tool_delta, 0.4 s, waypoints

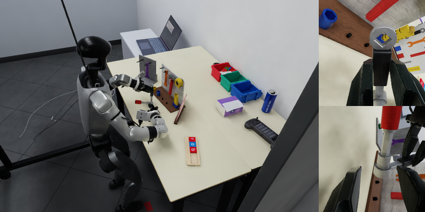R -56 848 1000, -33 21 92, 18 -94 28, 40. L -45 809 1109, 86 50 11, 46 -69 -56, 18. Camera 913, 0 64 77, 100 0 0

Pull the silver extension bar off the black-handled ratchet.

R498504500499499500501 L500500500500500500482
